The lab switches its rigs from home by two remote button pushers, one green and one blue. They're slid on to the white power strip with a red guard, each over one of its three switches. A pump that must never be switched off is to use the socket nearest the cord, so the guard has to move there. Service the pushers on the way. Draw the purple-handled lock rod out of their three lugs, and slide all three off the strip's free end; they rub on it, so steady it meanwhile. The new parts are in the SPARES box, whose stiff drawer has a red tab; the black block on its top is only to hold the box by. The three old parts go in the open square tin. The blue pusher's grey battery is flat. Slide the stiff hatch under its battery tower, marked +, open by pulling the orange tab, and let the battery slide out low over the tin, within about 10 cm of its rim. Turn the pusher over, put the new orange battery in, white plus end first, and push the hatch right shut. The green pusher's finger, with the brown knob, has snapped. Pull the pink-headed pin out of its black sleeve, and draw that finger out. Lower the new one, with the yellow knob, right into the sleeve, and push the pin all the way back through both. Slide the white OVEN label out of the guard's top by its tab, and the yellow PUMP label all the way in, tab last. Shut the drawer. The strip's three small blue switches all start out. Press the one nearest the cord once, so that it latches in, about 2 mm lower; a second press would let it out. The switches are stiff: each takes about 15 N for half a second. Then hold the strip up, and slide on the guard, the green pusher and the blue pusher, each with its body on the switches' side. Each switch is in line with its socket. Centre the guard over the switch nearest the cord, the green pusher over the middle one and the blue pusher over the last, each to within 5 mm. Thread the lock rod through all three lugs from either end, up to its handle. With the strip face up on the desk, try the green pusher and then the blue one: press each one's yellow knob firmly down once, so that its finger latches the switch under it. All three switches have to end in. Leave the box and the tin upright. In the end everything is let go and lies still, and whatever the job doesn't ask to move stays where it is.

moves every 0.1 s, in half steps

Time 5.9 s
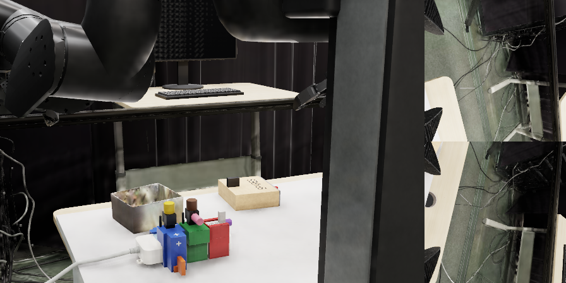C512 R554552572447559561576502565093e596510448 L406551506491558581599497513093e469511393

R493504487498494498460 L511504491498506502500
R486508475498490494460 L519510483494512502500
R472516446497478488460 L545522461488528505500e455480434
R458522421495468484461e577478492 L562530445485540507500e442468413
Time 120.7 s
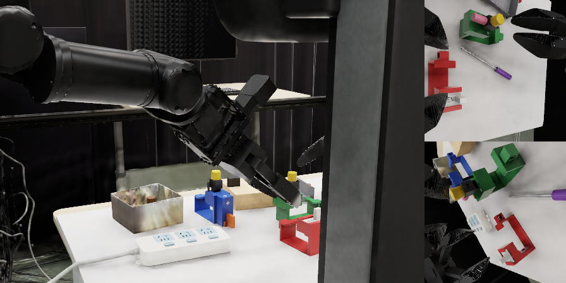C512 R543568506423550460514452413032e635474488 L535581478562568538552500415059e439501399

R502480468457528465500 L520514421496496504500e512502443
R502480472459530465500 L514510445
R500482476461532465500 L504504480
R504488476461532465500 L501504490
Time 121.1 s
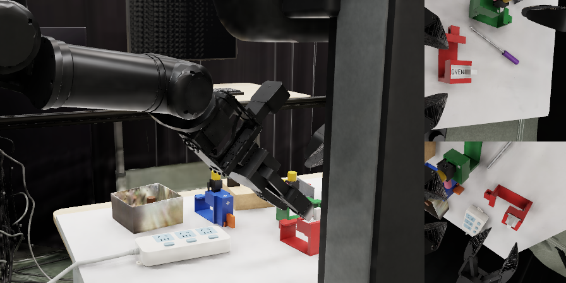C512 R544566499428557461478428435029e638468489 L537582469561569538553499415059e440501392

R504496476462534467500
R504504478465536465500
R504508476463538465500
R504510474464540467500
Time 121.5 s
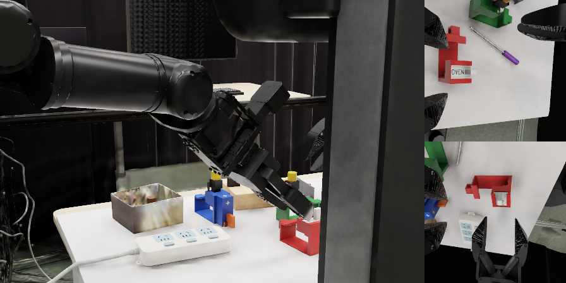C512 R544567494433565464444424467029e638468490 L537582469561569538553499415059e440501392

R508514475465540465500
R510514471463540465500
R510514473464544467500
R513516467466544467500
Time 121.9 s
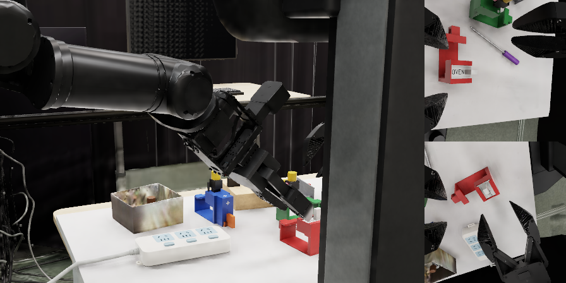C512 R545569491439572467423437507029e639468488 L537582469561569538553499415059e440501392

R515516461467544465500
R511514461466544467500
R511512459466544467500
R509512459468546468500
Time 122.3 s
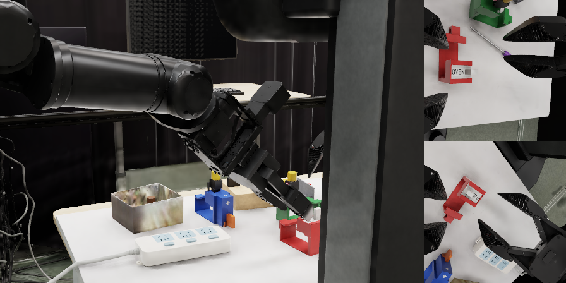C512 R547573486446579470420463548029e642465484 L537582469561569538553499415059e440501392

R507510458470548470500
R507510456470548470500
R507508460474542474500
R503504464478538478500e506510480
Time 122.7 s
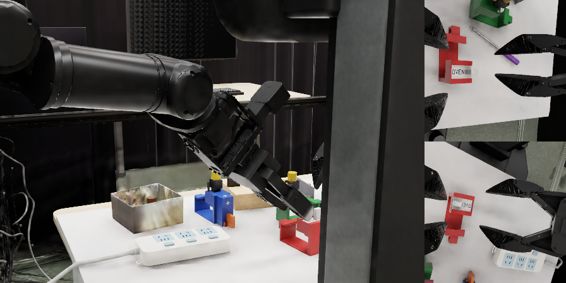C512 R549575480453583472435489575029e644464482 L537582469561569538553499415059e440501392

R500502476485526485500e503512482
R498500480489516491500
R501500492494508496500
R498498494
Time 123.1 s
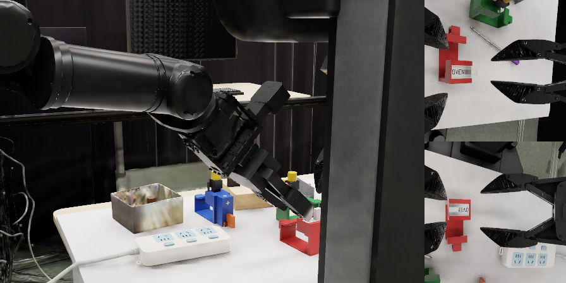C512 R549576477455585472446500584029e644466480 L537582469561569538553499415059e440501392

R498498496
R500498496
hold
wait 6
R498504498 L502504502
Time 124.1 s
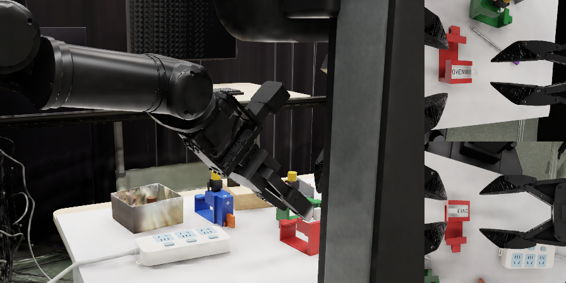C512 R549576477456585471446500584029e644466480 L537582469561569538553499415059e440501392

R494508496 L506508504
R490518493 L515514509
R491528491 L521518512
R489530491 L523522516
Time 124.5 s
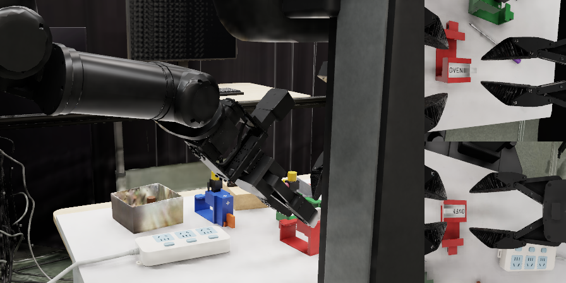C512 R547579475455585472446500584029e643470479 L539585469561570538553499415059e443503393

R487530491 L523524518
R488524493 L521518516
R492518495 L515514513
R498510498 L509508511
